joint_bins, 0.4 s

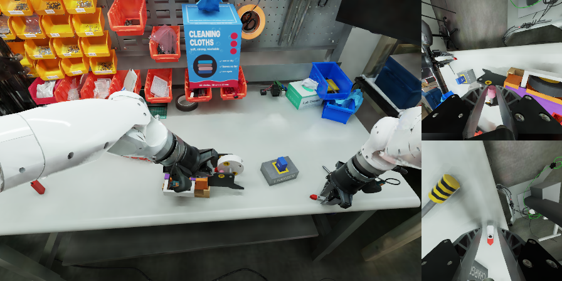R joints 48 -71 -115 -85 -82 18 -50, 422 -369 18, 8 21 -97, -92 38 0, 28. L joints 130 65 -125 -96 -3 -39 -13, 467 -18 139, 16 -51 -84, 15 86 -50, 14. Camera 96 17 658, 68 -8 -73, -12 -99 0

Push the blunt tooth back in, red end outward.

120 82 137 124 132 81 130 87 128 128 128 128 128 128 128 0
